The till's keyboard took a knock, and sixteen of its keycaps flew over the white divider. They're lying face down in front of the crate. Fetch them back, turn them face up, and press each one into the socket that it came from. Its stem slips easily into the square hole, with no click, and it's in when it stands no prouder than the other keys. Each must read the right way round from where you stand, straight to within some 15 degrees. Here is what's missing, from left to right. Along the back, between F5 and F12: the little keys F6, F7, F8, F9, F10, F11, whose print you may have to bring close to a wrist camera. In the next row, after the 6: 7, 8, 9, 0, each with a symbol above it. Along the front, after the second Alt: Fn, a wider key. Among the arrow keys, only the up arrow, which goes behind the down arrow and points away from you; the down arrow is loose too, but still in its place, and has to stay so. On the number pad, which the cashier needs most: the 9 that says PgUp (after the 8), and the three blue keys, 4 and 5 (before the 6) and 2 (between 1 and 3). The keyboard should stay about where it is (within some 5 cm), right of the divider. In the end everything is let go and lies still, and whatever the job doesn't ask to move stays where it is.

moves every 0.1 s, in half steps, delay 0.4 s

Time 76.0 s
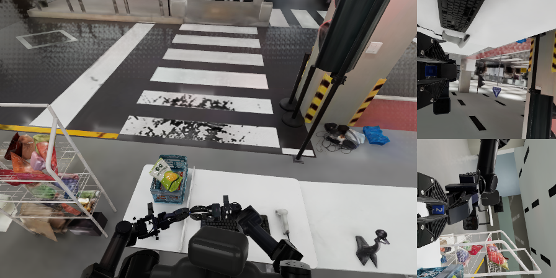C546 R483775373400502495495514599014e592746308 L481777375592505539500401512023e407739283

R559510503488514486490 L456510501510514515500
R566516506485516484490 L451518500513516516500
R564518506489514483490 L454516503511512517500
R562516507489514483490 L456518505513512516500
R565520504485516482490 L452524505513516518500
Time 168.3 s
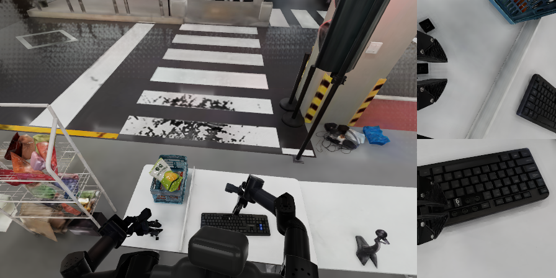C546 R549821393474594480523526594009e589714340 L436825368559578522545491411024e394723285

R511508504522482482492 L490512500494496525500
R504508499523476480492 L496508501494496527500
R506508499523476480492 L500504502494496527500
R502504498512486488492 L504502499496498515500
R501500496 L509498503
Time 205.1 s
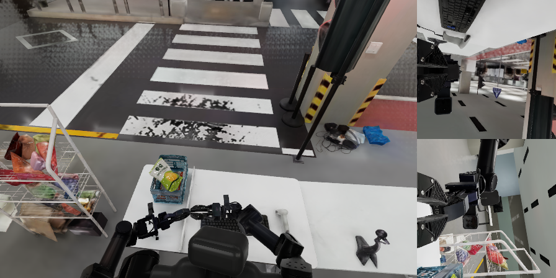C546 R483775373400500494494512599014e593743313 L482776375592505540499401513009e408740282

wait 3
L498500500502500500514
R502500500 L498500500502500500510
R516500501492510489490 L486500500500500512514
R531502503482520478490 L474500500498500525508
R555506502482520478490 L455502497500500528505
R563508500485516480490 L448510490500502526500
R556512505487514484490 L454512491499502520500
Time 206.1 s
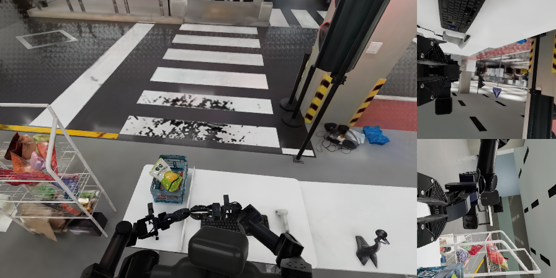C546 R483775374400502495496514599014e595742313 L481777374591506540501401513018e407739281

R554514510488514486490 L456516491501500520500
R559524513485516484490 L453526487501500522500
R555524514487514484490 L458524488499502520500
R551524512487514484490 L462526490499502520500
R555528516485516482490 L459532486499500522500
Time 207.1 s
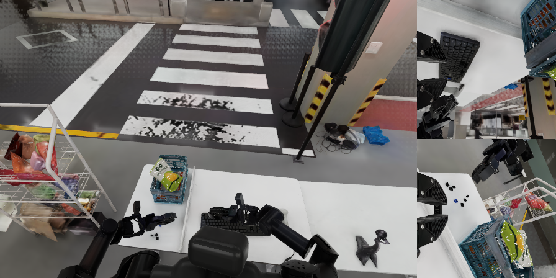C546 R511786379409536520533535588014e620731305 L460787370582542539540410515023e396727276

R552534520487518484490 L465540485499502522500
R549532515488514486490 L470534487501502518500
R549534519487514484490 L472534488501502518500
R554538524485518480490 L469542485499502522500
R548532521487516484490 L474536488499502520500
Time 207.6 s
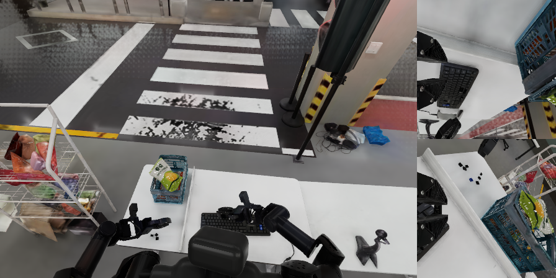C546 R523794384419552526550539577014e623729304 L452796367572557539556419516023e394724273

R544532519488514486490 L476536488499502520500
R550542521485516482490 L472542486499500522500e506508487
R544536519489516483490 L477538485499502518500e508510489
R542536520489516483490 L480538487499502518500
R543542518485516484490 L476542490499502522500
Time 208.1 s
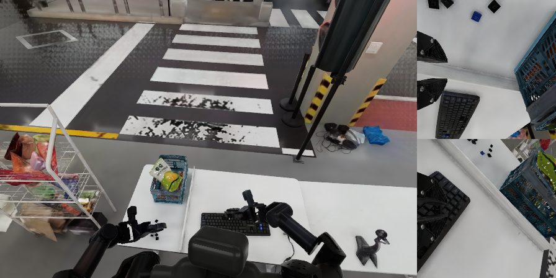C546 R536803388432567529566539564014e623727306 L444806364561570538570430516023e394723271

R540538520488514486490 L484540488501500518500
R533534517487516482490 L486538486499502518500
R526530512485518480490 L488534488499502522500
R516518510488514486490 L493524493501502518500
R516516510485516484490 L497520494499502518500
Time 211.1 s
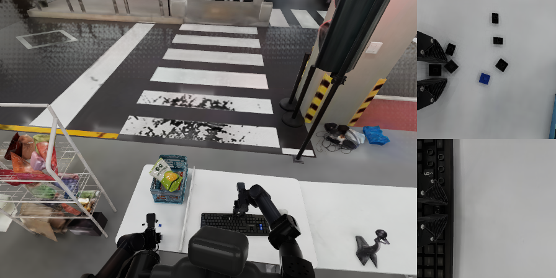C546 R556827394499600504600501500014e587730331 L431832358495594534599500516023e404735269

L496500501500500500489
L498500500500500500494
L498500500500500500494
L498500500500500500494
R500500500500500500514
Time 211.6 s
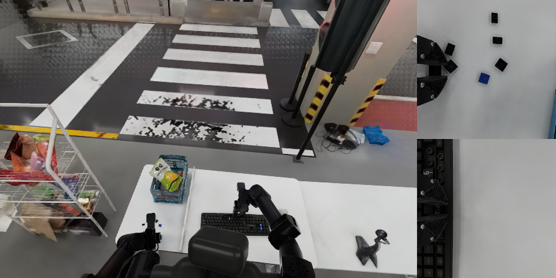C546 R557827394500600504600500500014e587729331 L431832358495594534599500515015e404735269

R500500500500500500507
R500500500500500500505
hold
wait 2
R500494500
R500490500
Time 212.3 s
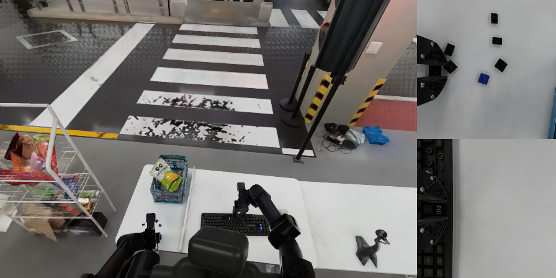C546 R557827394500600504600500500021e587729331 L431832358495594534599500516015e403735269

R500494500500500500486
R502500498500500500486
R502504498500500500490
R502508498
R502510498
R502510498
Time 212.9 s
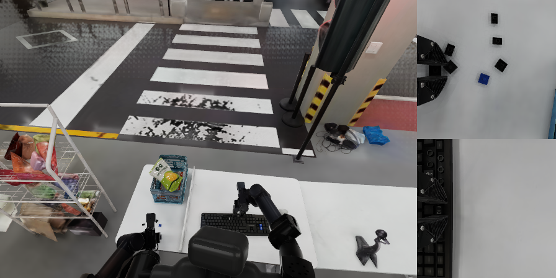C546 R557826395500600504600500501012e587729331 L431832358495594534599500516015e403735269

R500506498
hold
hold
hold
R498488498504494514521 L502488500506506487490
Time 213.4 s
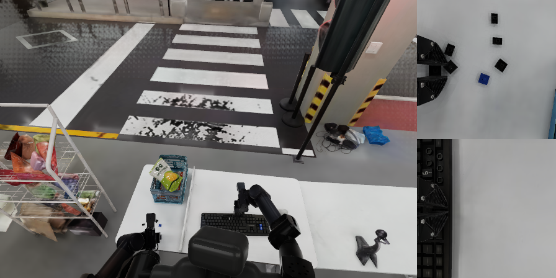C546 R557827394500600504600500500003e587729331 L431832358495594534599500516015e403735269

R494476499509488529521 L504476501512512472490
R480464491509486533516 L513462508515512469490
R455460483509486533506 L532456513515512469490
R433462476510486535500 L547454517515512469490
R439466475509488533500 L546456519516512471490
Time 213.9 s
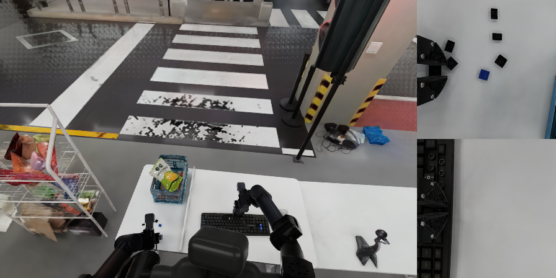C546 R555826394492600506600508504013e590730329 L432830358504593537599491512015e402733268

R463480484507492519500 L528474512509508482490
R463480486507492519500 L526474512509506480490
R447472482509488529500 L541464518514510472490
R465482485505492519500 L522476513509506482490
R465484483505492519500 L524478512509506482490
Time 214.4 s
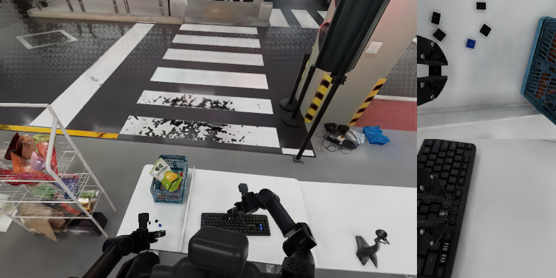C546 R543817390463592511592535516023e602732321 L441820361532583546594465498015e396725264

R446474480509490529500 L541464516514510474490
R465484483505492519500 L526476512509506482490
R463484482505492519500 L528476512509506480490
R448474480508488527500 L541464518512510472490
R463484482505492519500 L528476514509508480490
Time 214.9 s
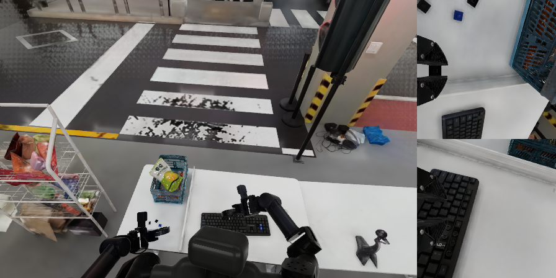C546 R532811387444581513581552526024e606734317 L450813365552569550584447487015e396724264

R463484482505492519500 L528476514509508482490
R450472479508488527500 L541464516514510472490
R463482482505492517500 L528474514509506480490
R465482481505492519500 L526476512509506480490
R449470482509490529500 L541460516514510472490
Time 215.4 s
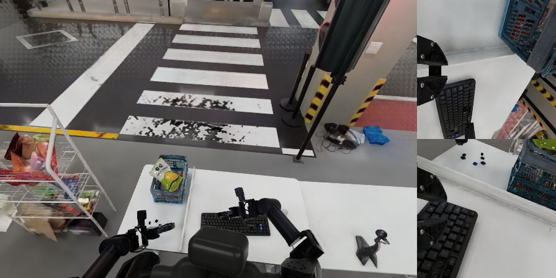C546 R520806383427568512567565535024e607736314 L458805368567554551571434475015e397726265

R463482482505492519500 L528474514509506480490
R460480480505490519500 L528472514509506480490
R449466482509488529500 L539456516514510472490
R439460475509486533500 L543450518515512467490
R443462474507486533500 L542448520515512467490
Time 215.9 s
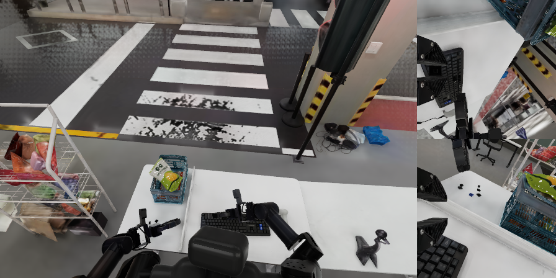C546 R509799379414550510548575545024e607738311 L466797370581533549553424463015e400731268

R446454478507488533500 L537446518515512467490
R448452480509488533500 L537444516517512467490
R457444482509486533500 L531442515517512467490
R463440486509486533500 L529440516515512467490
R481464497505494519500 L516464512509506482490
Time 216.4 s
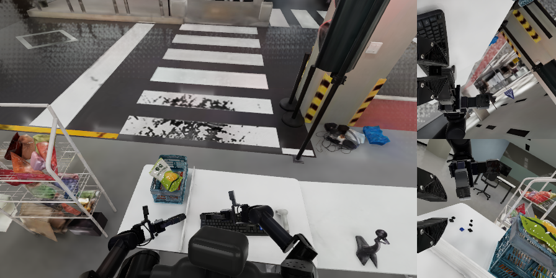C546 R496789375403524502521581555024e602740311 L475785373590504542528418450015e405737274

R494492501 L507490507
hold
hold
L504498501
L504498501
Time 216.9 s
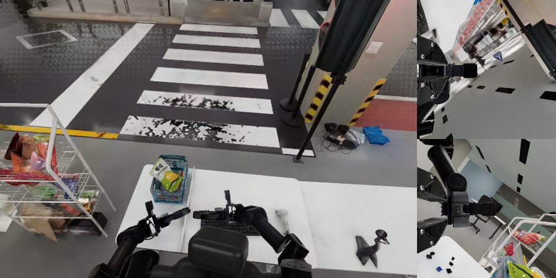C546 R487777371400500493496579561024e596743313 L481773376592479534504421439015e411743281

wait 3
R500498502486500498500 L502500498514500502490
R498498502471500498500 L501502496531500501490
R495496507465500497500 L501504496535500501490
R495494507465500497500 L499504496533500503490
R497494509467500497500 L498502498535500503490
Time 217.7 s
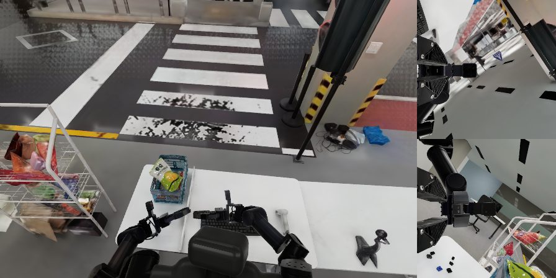C546 R487777371400500494497580559024e596742313 L481773376592478533504422437015e412743282

R497496509467500497500 L500504498535500501490
R495496509465500497500 L500506498535498501490
R495496509465500497500 L498504498535498503490
R495496509465500497500 L498504498533500503490
R497496509465500497500 L498504500535500503490
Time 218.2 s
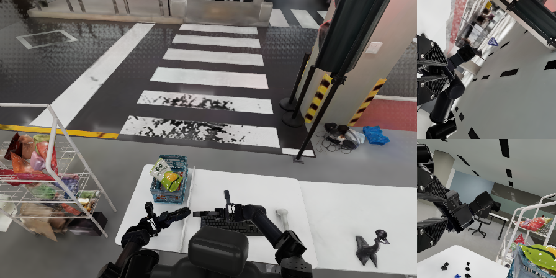C546 R486777372400501494499595532024e593741316 L482773374593471524505446416015e418747285

R497494509465500499500 L498504500535498503490
R497496509465500499500 L498504500535498501490
R491498505480500499500 L496502503520498501490
R486498504 L497500509
R488496500 L494500503
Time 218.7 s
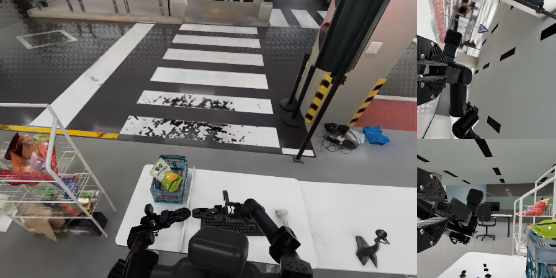C546 R485776373400500493500600500024e587739321 L482774372593467513505476403015e427751291

R490496500 L496500501e485494504
R492498501e507492507 L496500501e483492505
R492498499e507492507 L500504498
R499508494
R499502496502498498484
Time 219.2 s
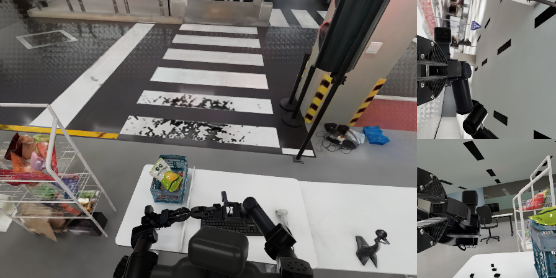C546 R484776373400500493501599487024e583738323 L482774373593465510506488401015e431752296

R500498500502500498484
R498498500500500500489
R500500500500500500495
R500502498500500500495
R500500500500500500495
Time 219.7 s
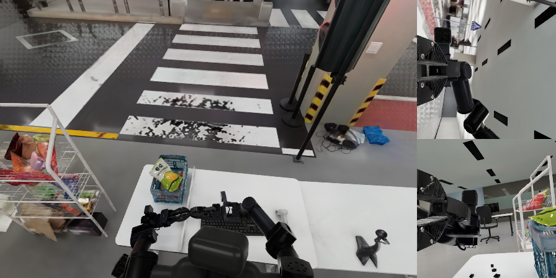C546 R483776373400500493501599488017e584737324 L482774373593466510506488401015e430751296

hold
hold
hold
hold
L500500500500500500514
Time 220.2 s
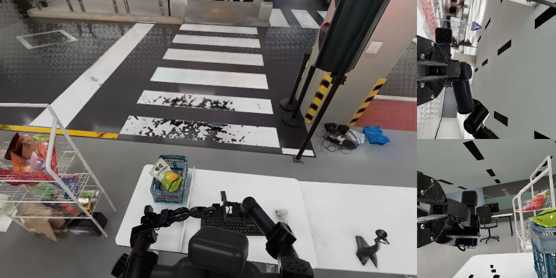C546 R483776373400500493501599488014e585737324 L482774373593466510506488401015e429751296

R502500500 L498500500500500500510
R516502501501500484490 L484502499492494513508
R531502501503500469490 L467504499486488526500
R554504506506498471490 L445514486487490530500
R562512508506498475490 L441522483488494526500
R559514513505500479490 L443526487489492522500
R553518516503500479490 L446532488489492522500
R553530516504500475490 L447544486488492524500
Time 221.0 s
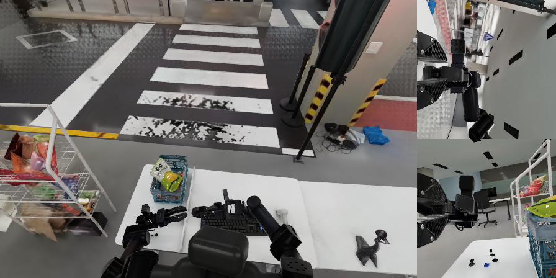C546 R487777374401515493516598489014e590737322 L477775374596478517514483402024e420747290

R549530517504500477490 L450542490489492522500
R547534517503500479490e520478513 L451546487489492520500
R545538517503500477490e515476516 L451552487487490522500
R545540517504500475490 L454550489487490522500
R541542518504498477490 L457550486489492522500
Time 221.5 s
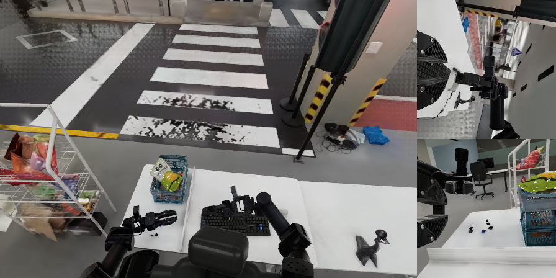C546 R501784377407536494537593492014e597734322 L463783371597501525525478406024e407739282

R542546520504500475490 L455558487488492524500
R537540518503500477490 L460554488489492522500
R535542517503500477490 L462554488489492522500
R540550520502500475490 L461560486488490524500
R533546517503500477490 L463556486487492522500
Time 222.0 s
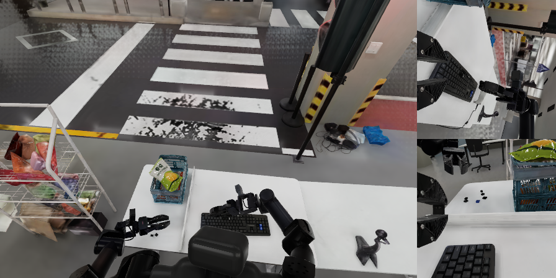C546 R513795381417555495555583495014e600730325 L451795369592522532537476410024e401734278

R531548517503500477490 L467558483487492520500
R531550517504498475490 L466562487487492522500
R529548516503498477490 L469558485489492522500
R523540515504500475490 L474548490488490524500
R518534511504500473490 L482542489486490525500
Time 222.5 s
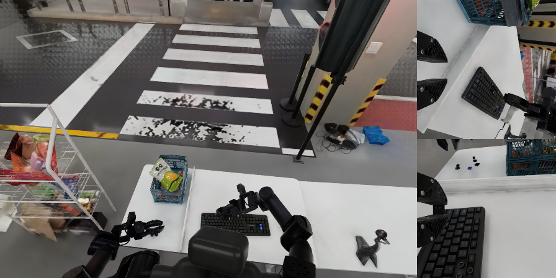C546 R522807385430571496572570496014e598728328 L441809367583543536549476416024e398729277

R507522505503500481490 L490528489491494520500
R505520503503500477490 L494524489489494522500
R509520503504500471490 L492524489486490526500
R496508501501498484490 L499512494491494518500
R496506501503498481490 L501510494489494520500
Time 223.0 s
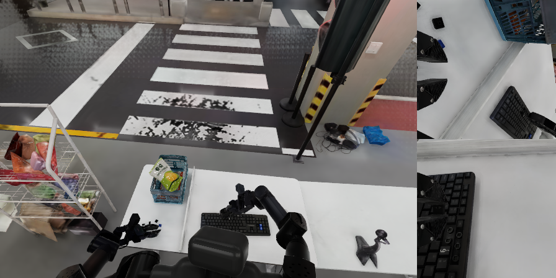C546 R529818389448586498586552498014e594727330 L434821365568562538561480423024e394725276

R507512503503500469490 L493516495485490531500
R491506497501498484490 L504504497491496518500
R491506497503498481490 L508502499493494517500
R508510501503500469490 L493512495486488528500
R491508497503498469490 L504506497485490531500
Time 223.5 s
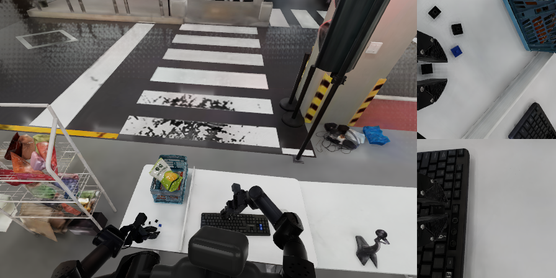C546 R533822390470595501595530499014e590728331 L431827364549579536571487431024e391719277

R496508499505498467490 L505504503487490530500
R498504500503498481490 L509502503493494517500
R494500499 L511498504
R504500501
hold
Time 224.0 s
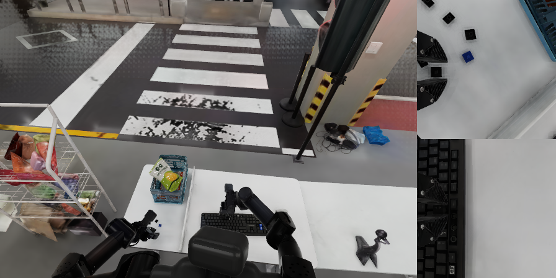C546 R533825390495600503600505500014e583730331 L429829363525592529579498439024e391719281

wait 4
R500506500 L500506500
R500510500 L500512500
R500510498 L498512500
R498508500 L498508500
R498508500 L498508500
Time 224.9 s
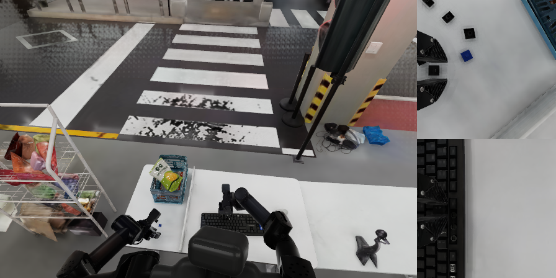C546 R533825390499600504600501501014e581730332 L431829363521594528580500440024e393722283

R500504500500500498504 L500506500
hold
R498500500500500500490
hold
R500500500500502500504
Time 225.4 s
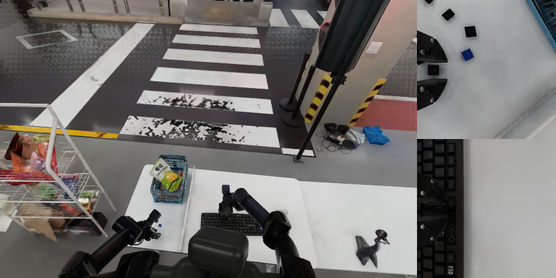C546 R533827389499600504600501501014e580730332 L431832363520594527580500440024e394724283

R500500500500500500490
R498500498500500500495
R500500498500500500495
R500500500500500500495
hold
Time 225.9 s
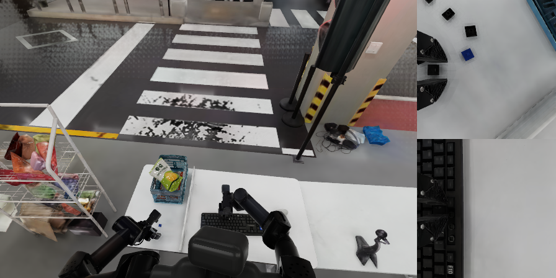C546 R533827390500600504600500501014e579730332 L431832363521594527580500440024e394724283

hold
hold
hold
L500500500500502500485
R498498500 L500500500500502500485
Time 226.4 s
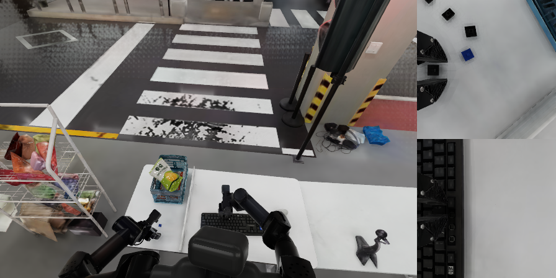C546 R533827389500600504600500501014e579730332 L431832363521594527580500440024e394724283

L498500500500500500489
L496498501500500500494
L498498500500500500494
L498500500500500500494
hold
hold
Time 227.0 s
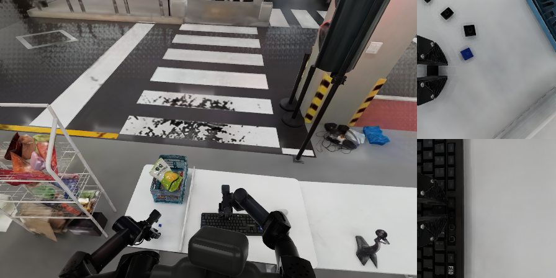C546 R533827389500600504600500501014e579730332 L431832363521594527580500439015e394724283

hold
hold
R500500500500500500514
R500500500500500500507
hold
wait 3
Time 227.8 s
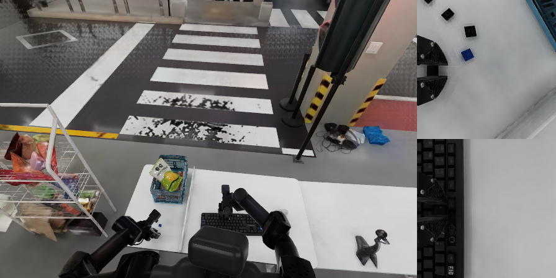C546 R533827389500600504600500501018e579730332 L430832363521594527580500439015e394724283

R500496500
R500492500
R500494502500500500486
R502500502500500500486
R502504500500500500490
R502508500
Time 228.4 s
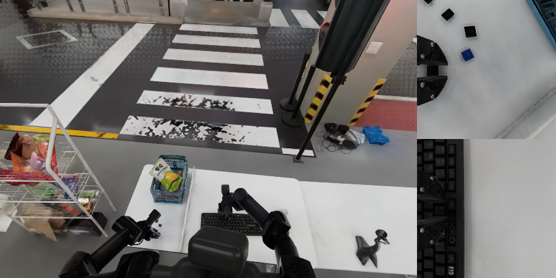C546 R533826390500600504600500501021e579730332 L430832363521594527580500439015e394724283

R502510498
R504510497
R502508500
R504506499e503492506
R504504499e505494505
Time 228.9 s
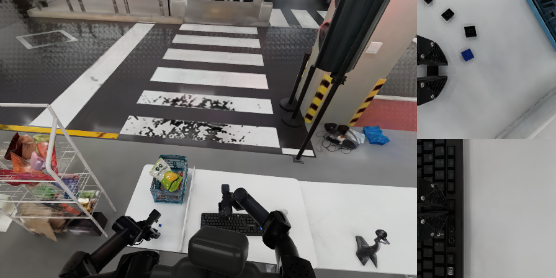C546 R532827390499600504600501501003e579730332 L430832363521594527580500439015e394724283

R508504499
R506502499
R506504499
R504504497
R504502497
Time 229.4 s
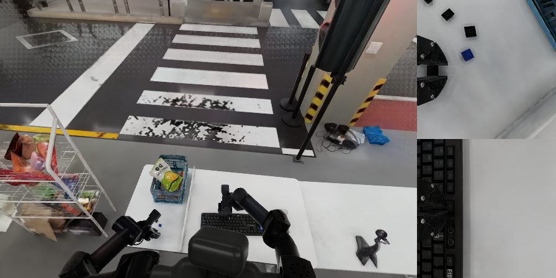C546 R532827390499600504600501501003e579729333 L430832363521594527580500439015e394724283

R504502497
R502502498
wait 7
R500492498504496514521 L502488500500500486490
R500480498509490529521 L504474501501500469490
R487466494510486535516 L509464507501498467490
R462456490510486535506 L528460508501498467490
R447454484511486535500 L545456513503498465490
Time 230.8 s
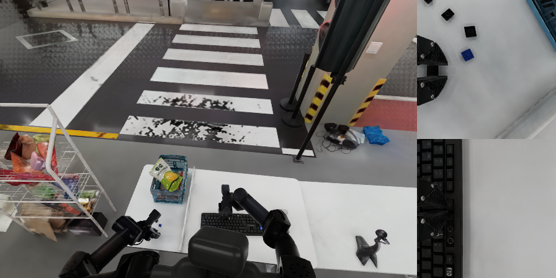C546 R532827390497600505600502502005e581729332 L431831363524593527579498439015e394723282

R453458483511486535500 L541458514501498467490
R453460481510486535500 L545458513501498465490
R453460483510486535500 L547458515503498465490
R451460483511486535500 L547460515501498465490
R453460483511488535500 L547458515501498465490
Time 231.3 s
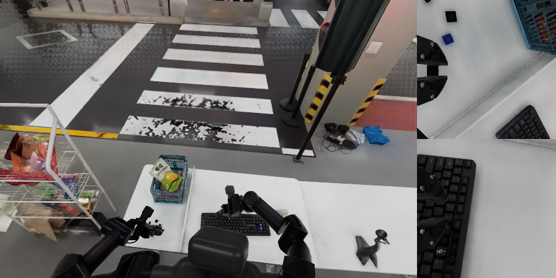C546 R526819387468594511594531514023e597730326 L440821365551581528575474440015e391720280

R453460481510486535500 L547456519503498465490
R455460483510486535500 L547456517503498465490
R455458485511488535500 L547454517503498465490
R454460481510488535500 L545454517501498465490
R454458479510486535500 L545452517500498464490
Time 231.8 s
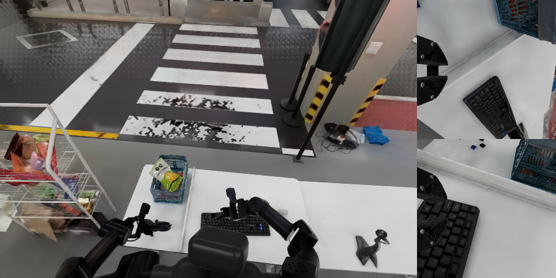C546 R514810382439578513577556529023e605732320 L453810368574561529564452440015e394723280

R456458481509486533500 L545452515502498463490
R459456482509486533500 L545454513503498465490
R461456484510488535500 L543454514501498465490
R461454486511488535500e484520488 L543450514501498465490
R463456484509486533500 L542448512501498465490
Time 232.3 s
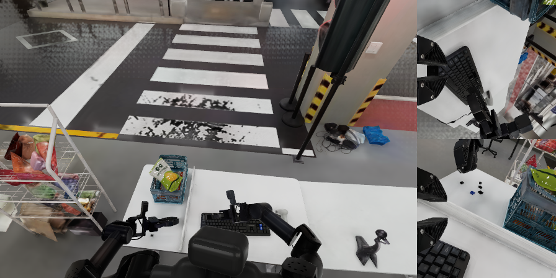C546 R502800378416553510552574543023e607733316 L465798372589533531545434440015e399730280

R464446489510488535500 L538446510502500463490
R469446493510488535500 L536444511502500463490e537534504
R472446490510488535500 L530442511501498465490
R474444492509488533500 L526436510500498464490
R487468496505492519500 L511462508501500480490
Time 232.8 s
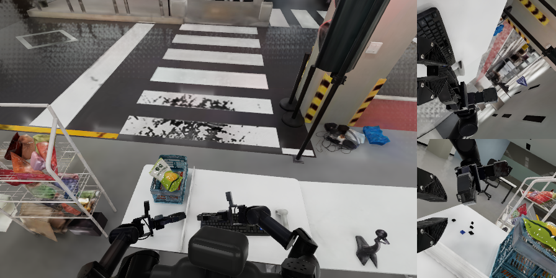C546 R492788373403525502521581555023e604737315 L475785374595503532523424440015e405738281

R494490503503498506500 L505490503
R499496506
R499492504
R498492502
R498494502
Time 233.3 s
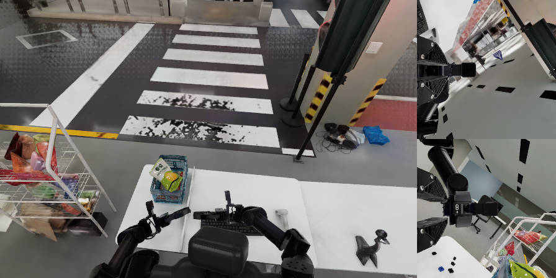C546 R487778371400501493496579561023e599739316 L481773376592479533504421439015e412743282

R499496504
R499496504
R498496502
hold
hold
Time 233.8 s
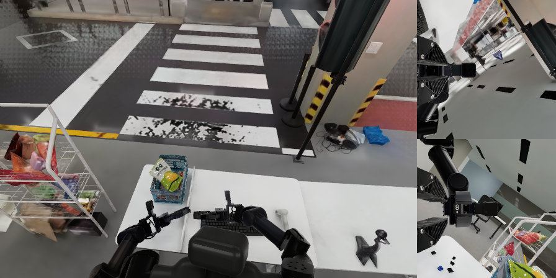C546 R487778371400501493496579561023e599739316 L481773376592479533504421439015e412743282

hold
R498498500484500499500 L502502498514500502490
R498498502469500499500 L501502496531500501490
R499498506465500497500 L501504496535498501490
R499500508465500495500 L500504498535498501490
R497498507465500497500 L500504498535498503490
R497500507465500497500 L502504498535498503490
